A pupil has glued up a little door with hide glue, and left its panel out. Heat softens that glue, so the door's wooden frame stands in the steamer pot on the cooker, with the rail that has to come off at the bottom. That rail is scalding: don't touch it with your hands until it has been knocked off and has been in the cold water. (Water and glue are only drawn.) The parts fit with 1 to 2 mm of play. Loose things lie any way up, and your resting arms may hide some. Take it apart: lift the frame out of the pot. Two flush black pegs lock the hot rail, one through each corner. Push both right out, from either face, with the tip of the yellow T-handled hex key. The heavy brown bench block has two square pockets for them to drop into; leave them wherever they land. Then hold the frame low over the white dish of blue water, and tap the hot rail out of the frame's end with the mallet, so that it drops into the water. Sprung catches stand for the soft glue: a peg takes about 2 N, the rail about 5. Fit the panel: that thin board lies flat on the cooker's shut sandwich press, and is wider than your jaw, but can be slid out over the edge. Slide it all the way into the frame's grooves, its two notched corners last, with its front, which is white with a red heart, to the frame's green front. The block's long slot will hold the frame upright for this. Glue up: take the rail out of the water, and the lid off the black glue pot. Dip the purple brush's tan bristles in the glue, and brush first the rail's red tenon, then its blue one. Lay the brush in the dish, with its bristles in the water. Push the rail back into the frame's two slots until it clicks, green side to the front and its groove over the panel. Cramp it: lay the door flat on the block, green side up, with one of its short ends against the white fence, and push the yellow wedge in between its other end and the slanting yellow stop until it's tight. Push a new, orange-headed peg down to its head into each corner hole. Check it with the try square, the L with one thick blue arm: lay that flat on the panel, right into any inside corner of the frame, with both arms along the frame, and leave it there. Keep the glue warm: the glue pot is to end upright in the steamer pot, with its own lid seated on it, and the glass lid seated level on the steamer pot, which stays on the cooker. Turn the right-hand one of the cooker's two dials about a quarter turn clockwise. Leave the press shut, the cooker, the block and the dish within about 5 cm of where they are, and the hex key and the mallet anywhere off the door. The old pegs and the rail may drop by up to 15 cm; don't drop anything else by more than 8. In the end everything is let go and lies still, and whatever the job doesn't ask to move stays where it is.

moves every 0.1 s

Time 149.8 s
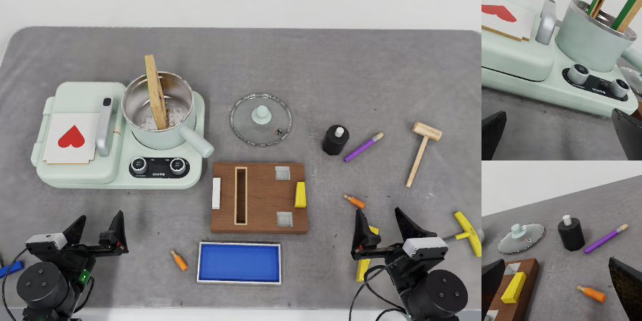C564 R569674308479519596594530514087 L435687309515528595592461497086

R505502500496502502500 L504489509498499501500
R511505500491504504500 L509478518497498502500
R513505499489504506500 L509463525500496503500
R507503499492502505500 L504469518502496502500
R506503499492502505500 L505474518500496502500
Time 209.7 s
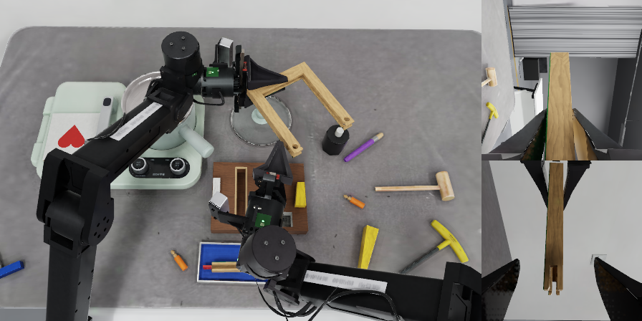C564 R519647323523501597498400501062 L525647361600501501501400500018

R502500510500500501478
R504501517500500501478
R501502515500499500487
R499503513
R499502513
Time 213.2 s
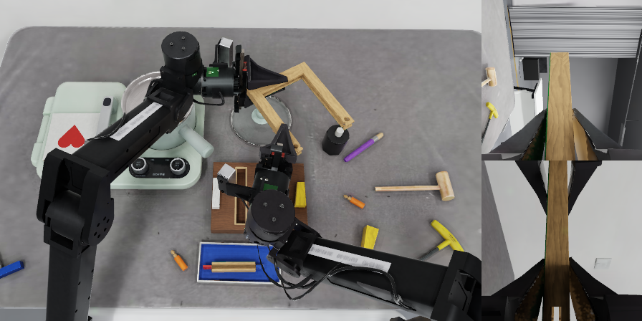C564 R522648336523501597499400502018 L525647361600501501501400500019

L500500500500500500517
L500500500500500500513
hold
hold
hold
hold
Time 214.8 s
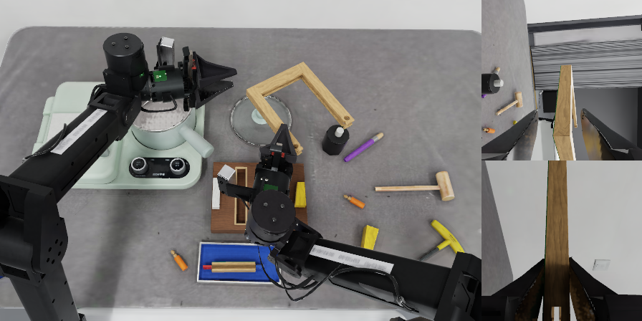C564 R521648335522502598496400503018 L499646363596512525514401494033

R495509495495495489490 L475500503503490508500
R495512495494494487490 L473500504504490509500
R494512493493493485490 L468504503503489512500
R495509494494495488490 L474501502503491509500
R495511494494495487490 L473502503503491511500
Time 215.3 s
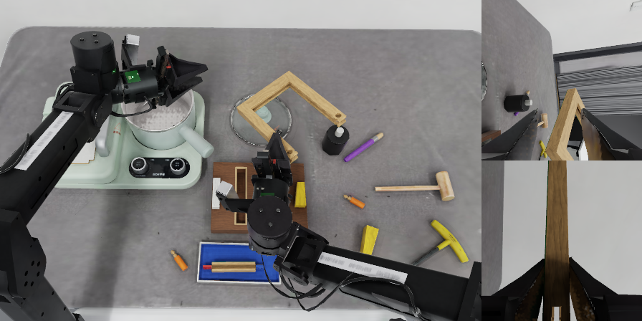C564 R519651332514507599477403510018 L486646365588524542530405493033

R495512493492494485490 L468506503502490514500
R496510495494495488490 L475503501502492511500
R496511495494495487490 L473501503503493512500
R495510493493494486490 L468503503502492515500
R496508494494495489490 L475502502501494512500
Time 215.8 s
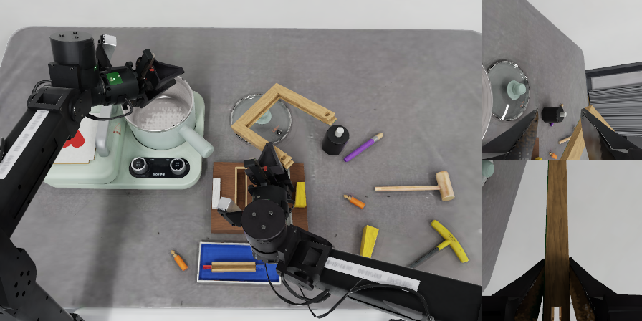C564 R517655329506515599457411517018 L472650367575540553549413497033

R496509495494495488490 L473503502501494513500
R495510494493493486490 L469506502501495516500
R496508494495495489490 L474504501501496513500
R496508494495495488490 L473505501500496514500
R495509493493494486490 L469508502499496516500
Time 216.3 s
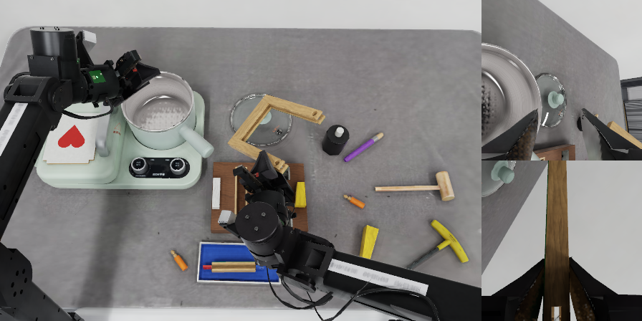C564 R515658327501524597441422520018 L460652368561555558567426501033

R496508495494495489490 L475506502499497513500
R497509494494494488490 L473511502498497514500
R496510493493493486490 L469512502497498516500
R497508494495495489490 L475510501497498513500
R497508494494495488490 L473512500496499514500
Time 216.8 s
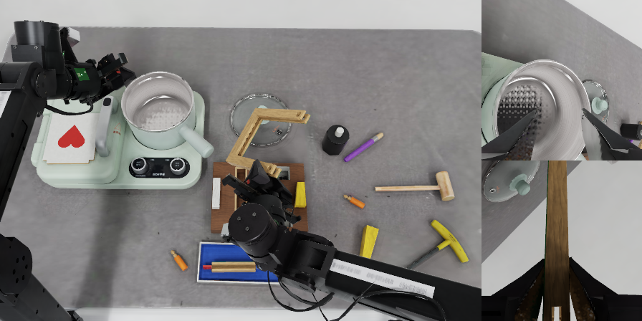C564 R513661324496533594427435520018 L447658369544569557581442506033

R496509493493494486490 L470514501495500516500
R497509494494495489490 L475511501496500513500
R498511494494494488490 L473513500495501514500
R496511493493493486490 L470514501494502516500
R497509494494495488490 L476512500495501512500
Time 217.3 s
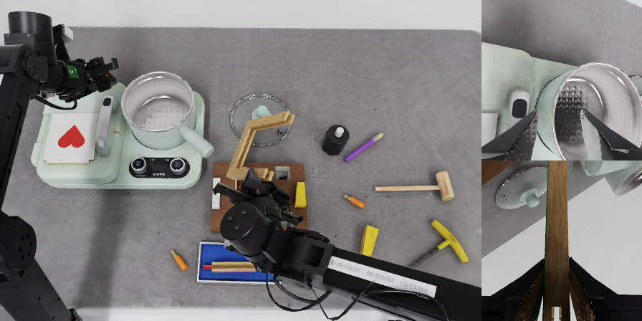C564 R511664321493543590415451518018 L434664371528581551592463509033

R497511493494494487490 L475514499493502513500
R497511493493493485490 L470515501492503515500
R497509494494494488490 L476514500493502512500
R498510493493494488490 L475516498492503512500
R497511492492494486490 L471516500491504513500
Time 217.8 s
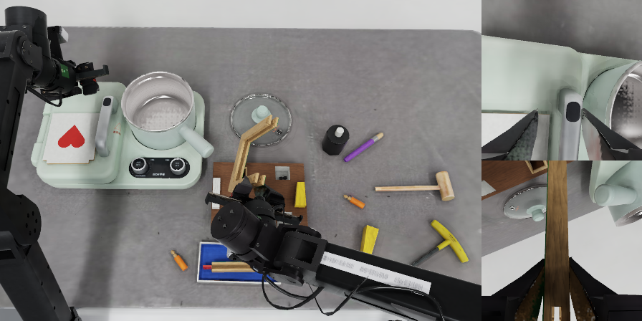C564 R508667318493553584406467513018 L422671372513590541598483507033

R498510494494495488490 L476514499492503510500
R500511494494495488490 L478514497492503510500
R499510494494494488490 L477511499492504510500
R499509494494494488490 L478513499492504510500
R500508495496496491490 L485510496493503506500
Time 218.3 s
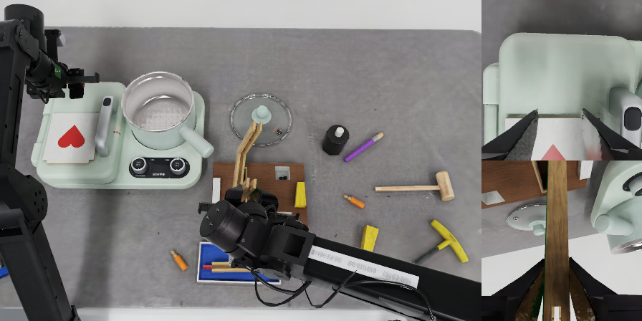C564 R507670316494562578402482507018 L411678372500596530600499503033

R500510494495495489490 L493503497496501503500
R499512493493494487490 L499500498
R500511494494495489490 L500500498
R501511495496497491490
R502511497497498493490
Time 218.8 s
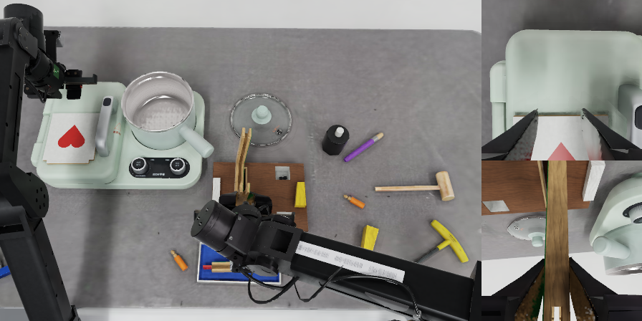C564 R505674314497568573400494502018 L410678372499596528600501502033

R502511497497498494490
R502510497498498494490
R502510498498498494490
R502510498498498495490
R503507499498499496490
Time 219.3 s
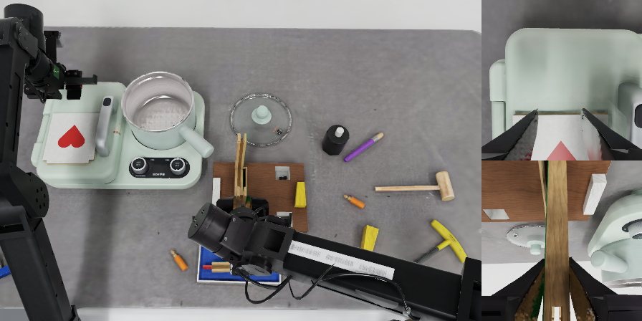C564 R505677313498570571400498499018 L410678372499596527600501502033

R503505499499500497490
R504504500500500497490
R504503500500500497490
R504503500500500497490
R504503500500500497490
R504502500
R503502500
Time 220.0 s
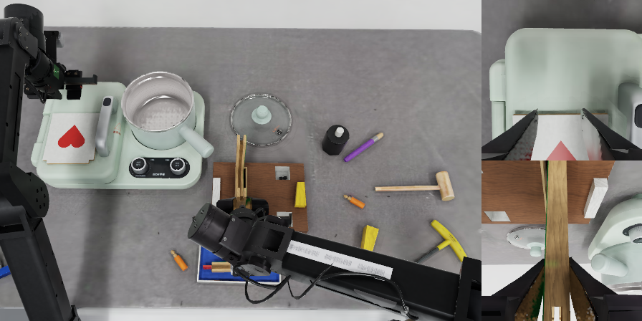C564 R505677313499571570400500498018 L410678372499596527600501502033

R502501500
hold
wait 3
R500501500
R500502499499500500490
R500503499
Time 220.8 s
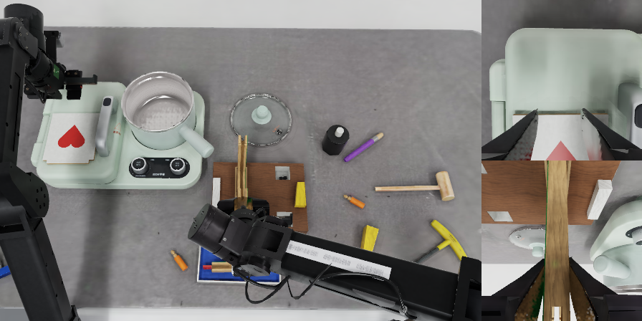C564 R506678313500571571400501499018 L410678372499596527600501502033

R500504499
R499504499
R498503500
R498504500
R499506500
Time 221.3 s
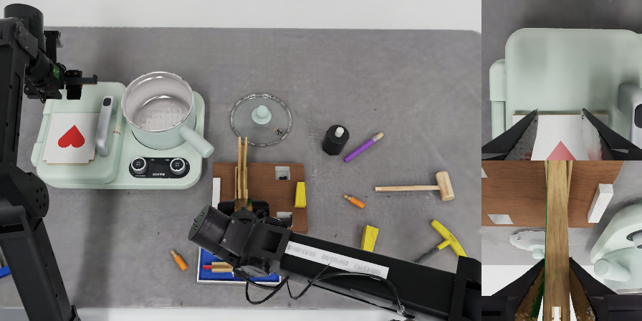C564 R506679313500571571400501499018 L410678372499596527600501502033

R499508500
R500510499
R500510499
R500509499
R500509499
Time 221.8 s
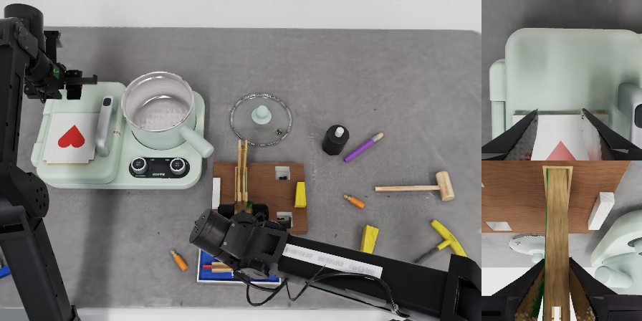C564 R506683313500570571400501499018 L410678372499596527600501502033

R499509499
R499510499
R500510499
R500506499
R500505499
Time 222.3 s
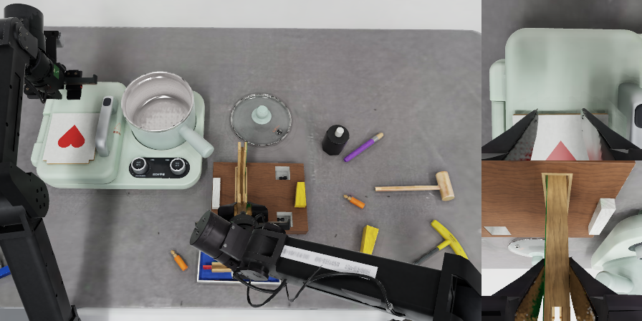C564 R506685313500570571400501499018 L410678372499596527600501502033

R500500500500500500490
hold
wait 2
L500513504500500499511
L500526507500500499511
L500528507500500500506
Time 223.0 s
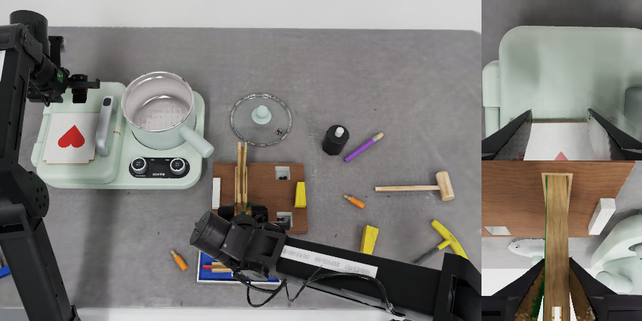C564 R506685313500570571400501499018 L410684373499596526600500502043

L500521506
L500514504
L500511502
L500507498
L500505495
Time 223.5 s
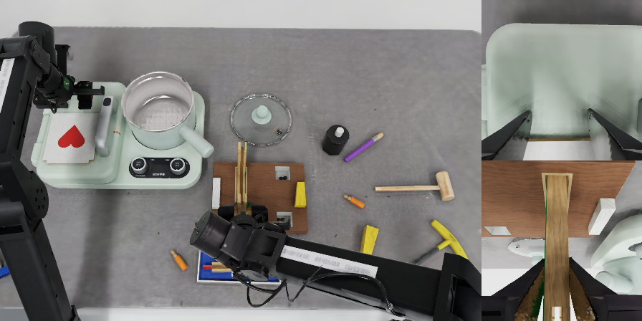C564 R506685313500570571400501499018 L410689374499596528600501502044

L500505489
L500504483
L500504479
L500504478
L500504478
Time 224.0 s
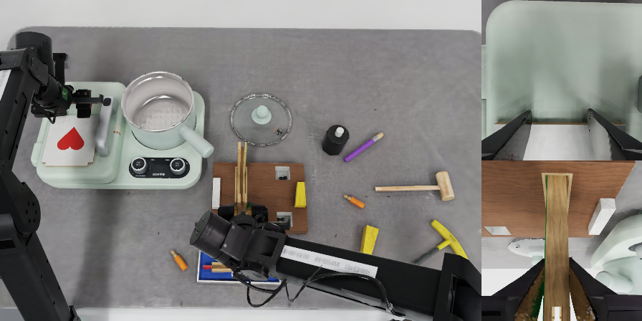C564 R506685313500570571400501499018 L411689368499595530600500503044

L500504478
L500504480
L500504481
L500504483
L500504487
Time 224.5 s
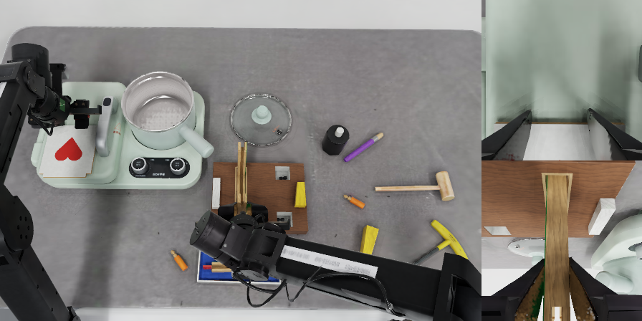C564 R506685313500570571400501499018 L411689362499595530600500503044

L500504489
L500504487
L501504485
L501503485
L500504487
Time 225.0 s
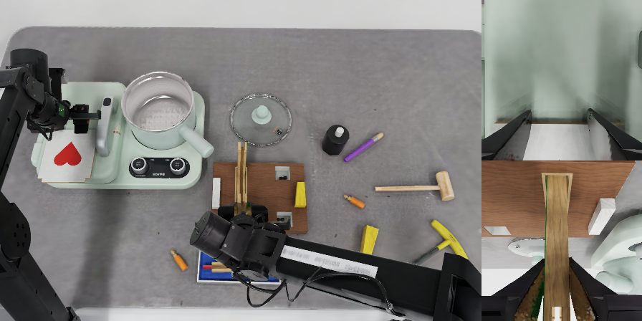C564 R506685313500570571400501499018 L411689359499595530600501503044

L500504490
L500504492
L500503493
L500503493
L500503493
L500503494
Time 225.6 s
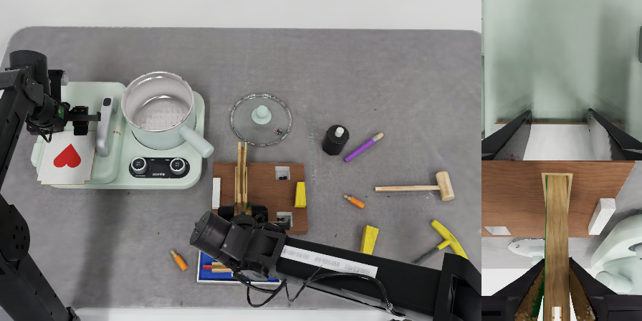C564 R506685313500570571400501499018 L411689358499596530600501502044

L500503495
L500503496
L500503496
L500502497
L500502497
L500502497
R500500500500500500516 L500502498
R500500500500500500516 L500502498
R500500500500500500514 L500502498
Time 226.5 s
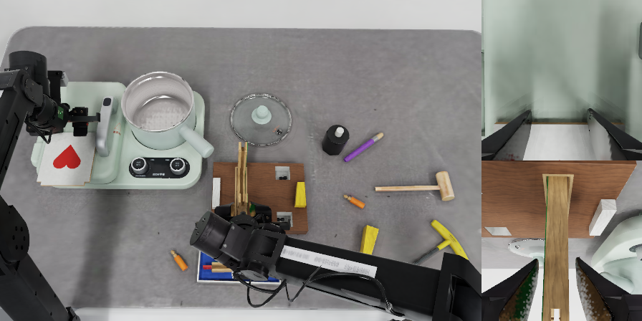C564 R506685313500570571400501499032 L411689357499596529600500502044

L500502498
L500502498
L500502498
L500502498
R501492490500500502500 L499493499
R502485480500500504500 L499484500
R500487477500501509500 L496475494505501499500
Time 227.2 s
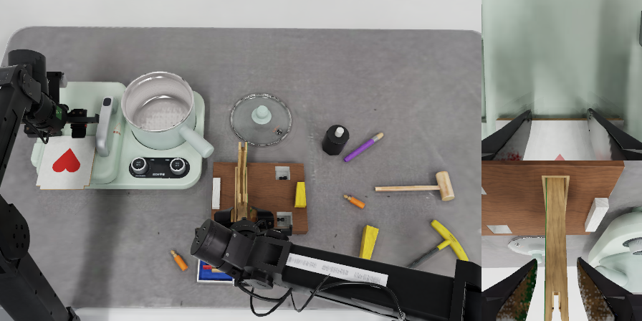C564 R506682308497570572400497498033 L411688354500597524600500502044

R498494480500503513500 L493467490512502499500
R491500487500503515500 L491465485518503499500
R484501493501502516500 L490468484520504500500
R482501496500502516500 L491472485520504500500
R478501497500501516500 L492472486520505499500
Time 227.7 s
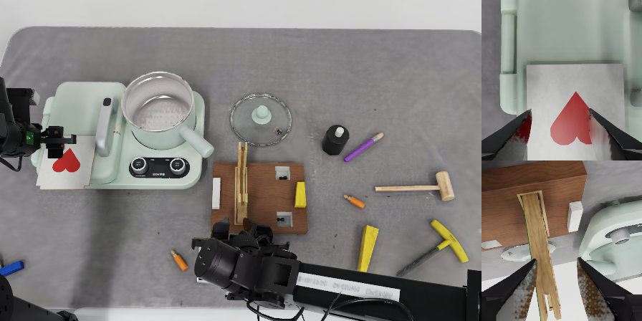C564 R501682304486567573403478501033 L406678340502592540600498499044

R475501498500501517500 L491471484521505499500
R473502498499501517500 L491470482521505500500
R482501499499501511500 L494476494516504501500
R481501499499500511500 L495476493516504501500
R476501500499500513500 L492474485518505501500
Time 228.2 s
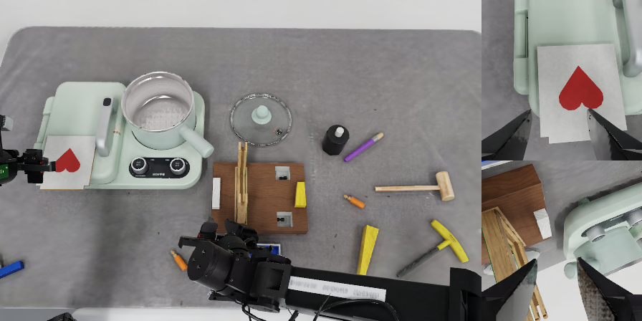C564 R492684304474563573408460502033 L403671329506582556600496495044

R471502499499500516500 L490469479521505501500
R480500499499500512500 L494475492516505501500
R479500500499500512500 L496476491515505502500
R474500501499500514500 L493473483517505502500
R469501501499500516500 L491469476520506502500
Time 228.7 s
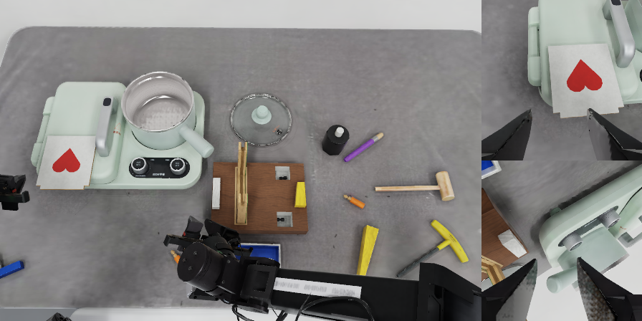C564 R483686304464558574417445503033 L398664317509570571600496492044

R477498500500500512500 L496476487515506502500
R477496500500499512500 L497477487515506502500
R472497501499499515500 L493474480517506503500
R467498502499499517500 L492471474519506503500
R476496501499499512500 L497477485514506504500
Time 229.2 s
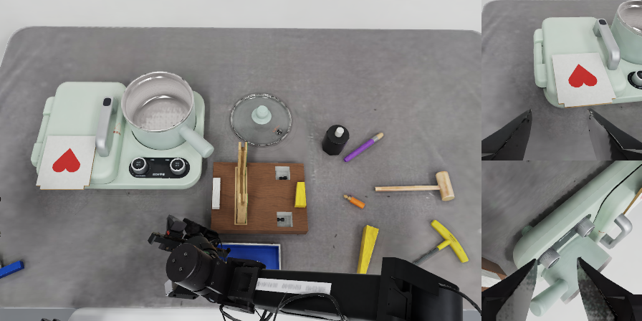C564 R472687305455551573427432502033 L395657306513555583599494488044

R472495501499499514500 L501482498509505505500
R464497502499499518500 L500486503506503506500
R468498501499499516500 L498487504505502505500
R467496502499498517500 L498488504505502505500
R461495503499498520500 L498488504505501505500
